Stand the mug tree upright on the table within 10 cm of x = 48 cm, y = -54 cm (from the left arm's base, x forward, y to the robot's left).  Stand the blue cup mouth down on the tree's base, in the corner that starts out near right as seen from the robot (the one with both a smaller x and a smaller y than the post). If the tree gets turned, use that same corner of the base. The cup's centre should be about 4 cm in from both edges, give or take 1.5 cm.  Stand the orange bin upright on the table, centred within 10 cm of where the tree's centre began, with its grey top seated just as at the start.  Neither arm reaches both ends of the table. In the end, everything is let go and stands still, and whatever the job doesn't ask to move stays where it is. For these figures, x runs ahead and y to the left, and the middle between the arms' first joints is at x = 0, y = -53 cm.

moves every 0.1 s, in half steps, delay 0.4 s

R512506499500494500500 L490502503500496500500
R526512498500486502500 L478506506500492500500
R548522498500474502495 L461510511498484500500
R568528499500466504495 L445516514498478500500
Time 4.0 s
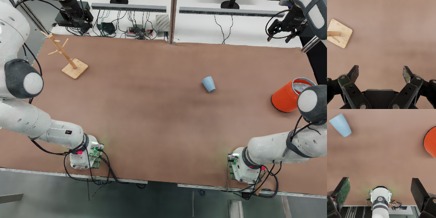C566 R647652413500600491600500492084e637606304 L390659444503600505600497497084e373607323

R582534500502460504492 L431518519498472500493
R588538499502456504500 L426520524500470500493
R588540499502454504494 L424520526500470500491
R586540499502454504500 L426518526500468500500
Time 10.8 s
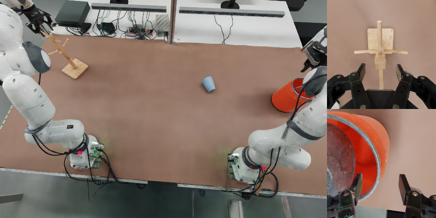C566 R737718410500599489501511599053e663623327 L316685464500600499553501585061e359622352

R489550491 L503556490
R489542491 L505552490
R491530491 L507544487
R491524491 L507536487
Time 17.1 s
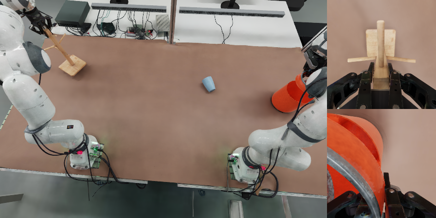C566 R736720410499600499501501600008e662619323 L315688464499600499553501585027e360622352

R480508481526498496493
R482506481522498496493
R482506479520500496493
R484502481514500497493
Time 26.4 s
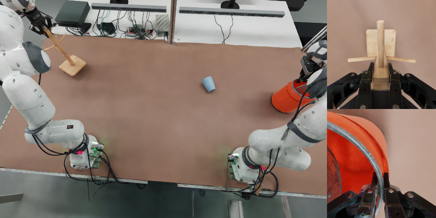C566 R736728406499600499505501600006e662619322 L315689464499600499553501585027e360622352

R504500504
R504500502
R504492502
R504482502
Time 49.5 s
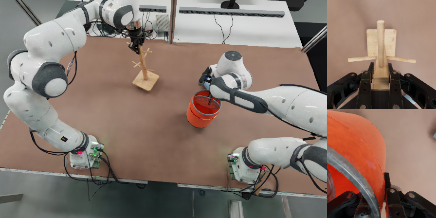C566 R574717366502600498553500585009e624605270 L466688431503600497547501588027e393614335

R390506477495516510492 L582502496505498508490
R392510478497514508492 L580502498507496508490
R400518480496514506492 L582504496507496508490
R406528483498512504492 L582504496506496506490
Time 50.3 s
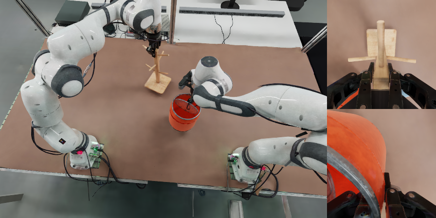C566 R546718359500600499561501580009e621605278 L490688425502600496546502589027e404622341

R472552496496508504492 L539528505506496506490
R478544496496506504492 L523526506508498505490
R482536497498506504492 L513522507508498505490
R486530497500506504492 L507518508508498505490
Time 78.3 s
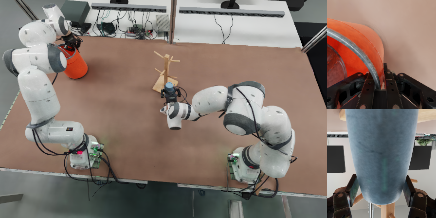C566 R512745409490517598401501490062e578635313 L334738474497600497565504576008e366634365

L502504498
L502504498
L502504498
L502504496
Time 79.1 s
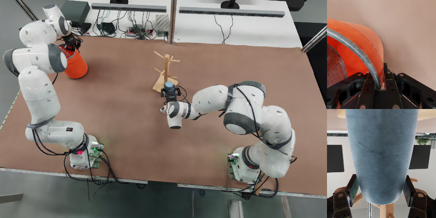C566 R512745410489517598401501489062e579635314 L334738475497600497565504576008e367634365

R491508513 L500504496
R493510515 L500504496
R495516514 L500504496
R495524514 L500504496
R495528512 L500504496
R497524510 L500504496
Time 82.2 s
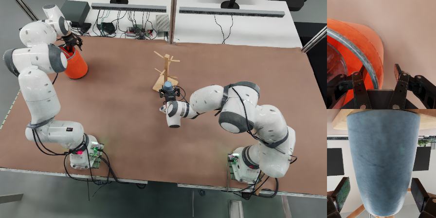C566 R510750413489517598401500489084e576639316 L334738475497600497565504576054e367634365

R506492494
R508496493
R511494481 L500490498
R510492471 L500476498
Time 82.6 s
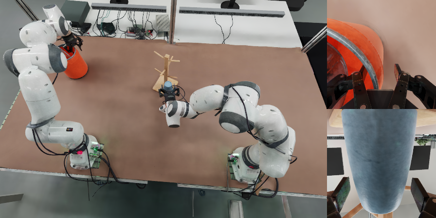C566 R510749413489517598401499489084e576639316 L334738475497600497565504576054e367634365

R510482451 L500450498
R511474437 L500426498
R516468425 L496398502
R520466418 L492376505
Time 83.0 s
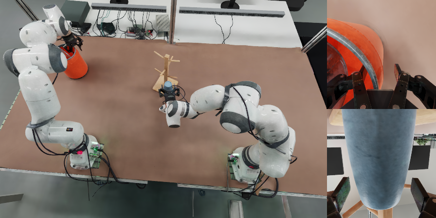C566 R510748412489517598401499489084e577638315 L335738475497600497565504576054e367634365

R524460420500506500500 L488366505
R524454422500506500500 L486364503
R525444432500506498500 L484368503
R525434440500506498500 L482372501
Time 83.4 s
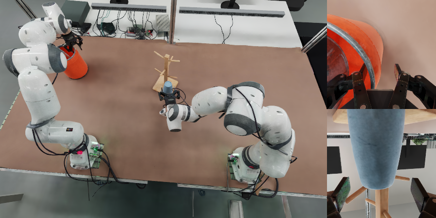C566 R509746403486517598401500486084e578634312 L336734474499600495566505575054e367633364

R522430452500506498500 L482380501502498506500
R521428462500508500500 L480384502502498506500
R520440472500508500500 L478400502501498508500
R519452480500506500500 L478414500501498508500
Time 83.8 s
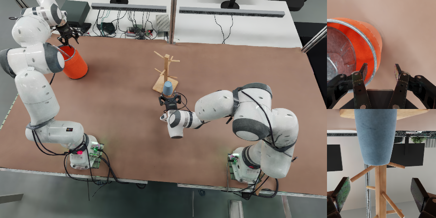C566 R510739392486517598401499486084e582628307 L337718474500600496566503575054e367630361

R515472487500506498500 L476434500501498508500
R513488493498506498500 L476450500501498508500
R512498495498506498500 L474460498501498508500
R508502497498506498500 L474464498501498508500
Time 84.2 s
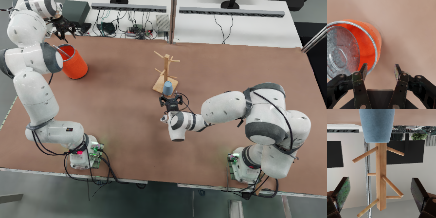C566 R511729387486517598401499486084e588621302 L338707474501600496566502575054e367628360

R508502497498506500500 L474464498501498508500
R506502498498506500500 L474464498501498508500
R504500498 L478466500500496506500
L484476499
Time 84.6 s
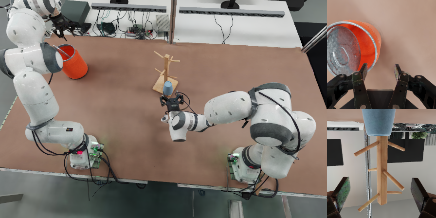C566 R512727386486517598401500486084e590619301 L338704475501600496566502575054e367628360

L492486499
R498496502
R498498502 L502502498
R498498502 L504504500
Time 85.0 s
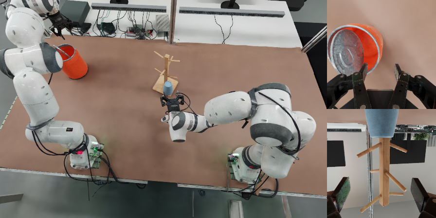C566 R514727385488518598401500488084e590619301 L335701475498600496566504575054e366628360

R496500502 L504504500
R496500502 L504504500
R496500502 L504504500
L502504500
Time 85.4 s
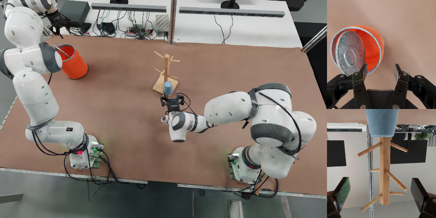C566 R514727385489518598401500489084e590619301 L334699474497600496565505576054e366628360

hold
hold
hold
hold
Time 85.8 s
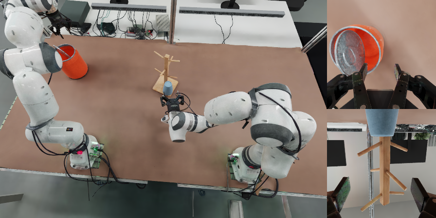C566 R514727385489518598401500489084e590619301 L335699475497600496565504576054e366628360

R500504502
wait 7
R500504500
R498504500
R498504500
hold
hold
hold
hold
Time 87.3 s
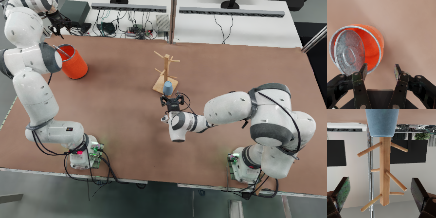C566 R514727385489518598401500489084e590619301 L335700474498600496565504576054e366628360

done
